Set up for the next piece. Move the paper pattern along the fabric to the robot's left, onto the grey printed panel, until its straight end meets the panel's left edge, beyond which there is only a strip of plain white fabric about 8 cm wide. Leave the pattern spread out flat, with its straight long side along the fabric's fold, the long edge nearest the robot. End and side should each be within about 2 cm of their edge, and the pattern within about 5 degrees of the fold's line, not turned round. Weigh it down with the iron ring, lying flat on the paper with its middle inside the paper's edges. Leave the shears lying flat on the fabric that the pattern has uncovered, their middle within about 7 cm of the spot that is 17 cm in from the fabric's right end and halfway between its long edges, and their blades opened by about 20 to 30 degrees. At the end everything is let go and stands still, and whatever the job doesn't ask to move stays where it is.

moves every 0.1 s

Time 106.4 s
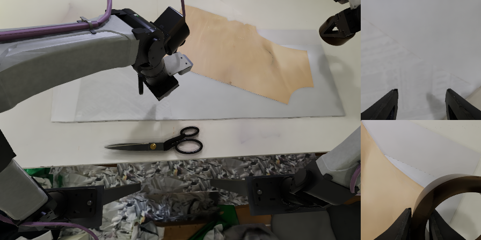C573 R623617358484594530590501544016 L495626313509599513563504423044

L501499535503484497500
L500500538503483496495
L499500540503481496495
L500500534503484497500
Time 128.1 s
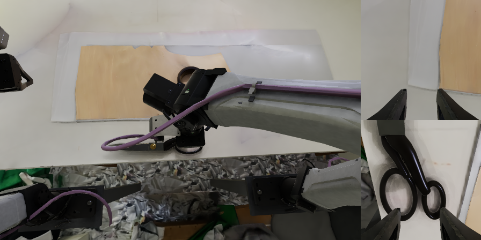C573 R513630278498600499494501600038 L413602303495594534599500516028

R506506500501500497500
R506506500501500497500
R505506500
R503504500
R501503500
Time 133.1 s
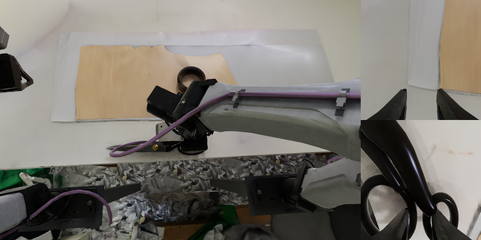C573 R518635277506600498494502600022 L413602303495594534599500516028

R524444517502506506490
R533459522502507505490
R538474522502506504490
R530483513501503503490
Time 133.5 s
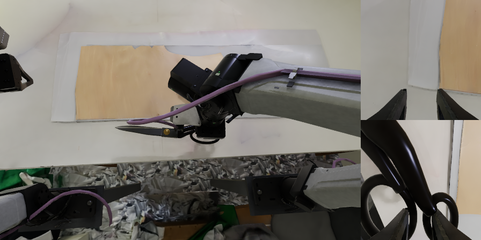C573 R528627283504600499505501600022 L413602303495594534599500516028

R530485512501502503490
R529483516502503505490
R533482520503504506490
R525481517503503506490
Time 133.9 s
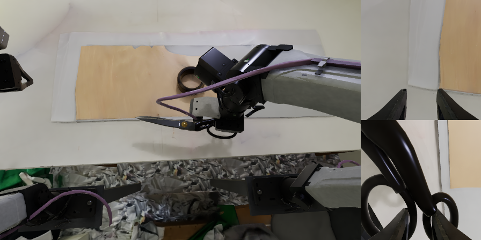C573 R540628287506600497513502599022 L413602303495594534599500516028

R523482517503502506490
R526484517503502505490
R533485518503503505490
R526485515503503505490
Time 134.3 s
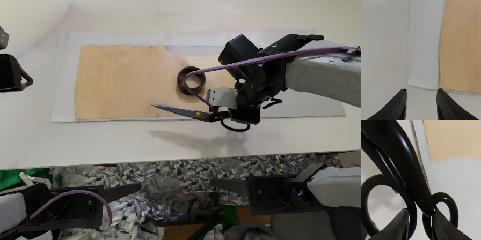C573 R551627292505600497520502598022 L413602303495594534599500516028

R525484516504501505490
R526484517504501505490
R533485520504503505490
R526485517504503505490
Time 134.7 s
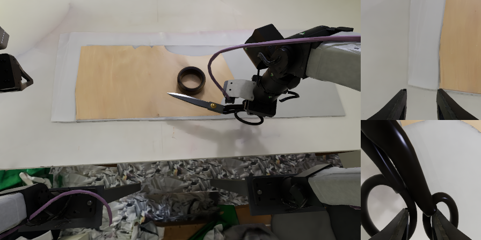C573 R562627297505600496527503596022 L413602303495594534599500516028

R525485517504501505490
R526485518505501504490
R532486521505503504490
R525486520505502504490
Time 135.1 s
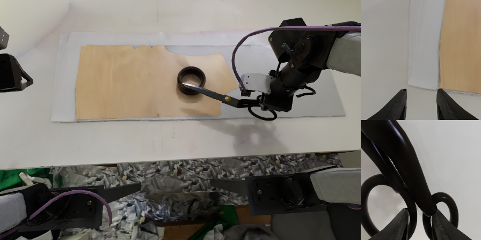C573 R573627300504600496533503594022 L413602303495594534599500516028

R525486522505501504490
R527485525505501504490
R533485529505503504490
R526484525505503503490
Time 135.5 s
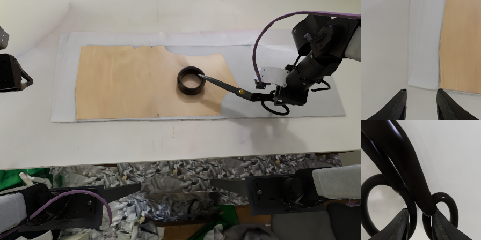C573 R583628305503600495539503592022 L413602303495594534599500516028

R525485525505502503490
R527485524505502503490
R534485526505503503490
R528485521505503503490
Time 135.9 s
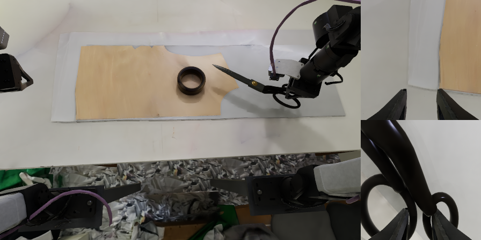C573 R594628311503600496545502589022 L413602303495594534599500516028

R528484522505503503490
R529484522504503503490
R535484525504504503490
R529484519504503503490
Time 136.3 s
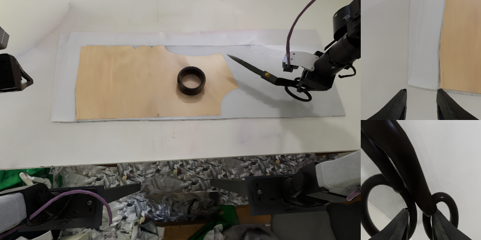C573 R604628317503600497551501586022 L413602303495594534599500516028

R528484517503503503490
R529484518503503503490
R534484522503504503490
R528484517503504502490
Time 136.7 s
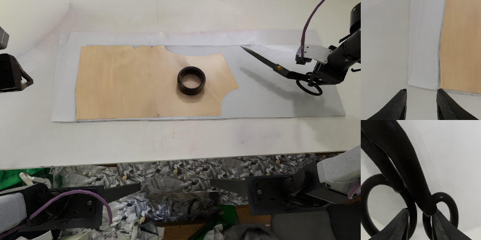C573 R615629322503600497556501583022 L413602303495594534599500516028

R528488515503504502490
R526493514502504503490
R521493513502503503490
R514500509503501502490
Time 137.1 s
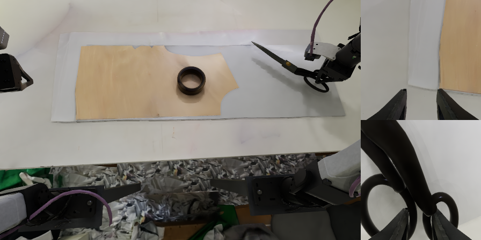C573 R623632325502600496560502580022 L413602303495594534599500516028

R506503505504500502490
R502505506504499502490
R501505505504499502490
R500505504503499502490
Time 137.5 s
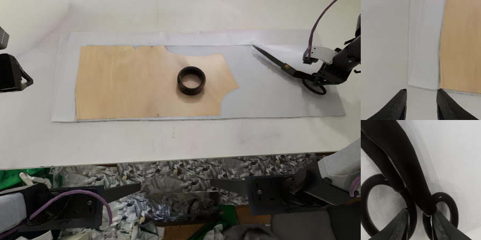C573 R624637326502600496561502580022 L413602303495594534599500516028

R500501504504499502490
R500496505504499502490
R500496504504499502490
R500498504503499502490
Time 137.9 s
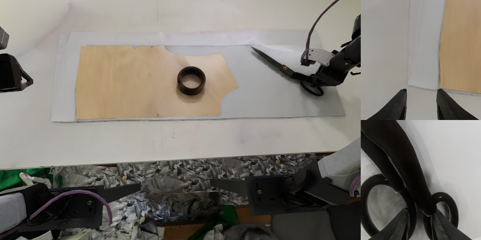C573 R624639326502600497560501580022 L413602303495594534599500516028

R500499503503499502490
R500501502
R500503501
R501504501
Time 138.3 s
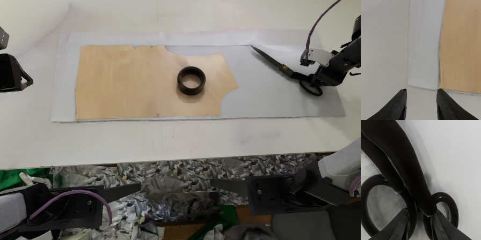C573 R624640326501600499560501580022 L413602303495594534599500516028

R501503500
R501503499
R501503499
R501503499
R500503499
R501503499
R501503499
R500503499
R500500499
R501497499
R501498499500500501540
R501498500501500501540
R501498500501499501540
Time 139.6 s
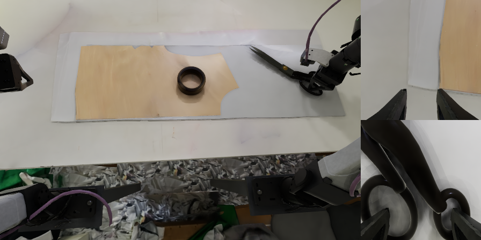C573 R624640327501600499560500580061 L413602303495594534599500516028

R501498499500500501531
R500498498500500501526
R500497498500500501512
R499498496
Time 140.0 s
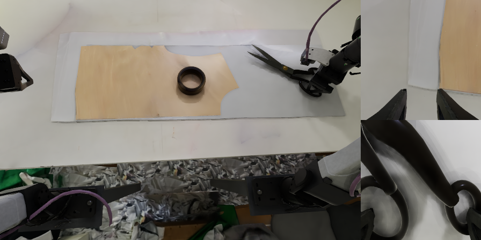C573 R624640328501600501560499580089 L413602303495594534599500516028

R499498496
R499498496
R498486497
R498474497
R498474497
